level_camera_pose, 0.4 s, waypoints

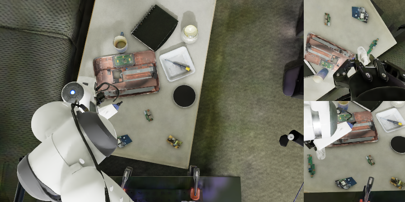R -242 1362 175, 1 100 -1, -82 0 -57, 50. Camera 1470, 0 99 15, 100 0 0
R439840294501600499418500443050

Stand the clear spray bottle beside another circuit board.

R439842295501600500418500442050
